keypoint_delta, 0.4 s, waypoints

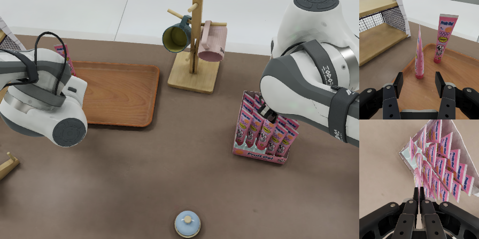R 228 660 465, 2 100 3, 74 -3 67, 5. L -377 747 633, -41 50 77, 88 0 47, 58. Camera 851, -1 82 57, 100 1 0

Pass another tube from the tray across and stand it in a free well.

R499500500503500502496500496 L492518516504501501496501497
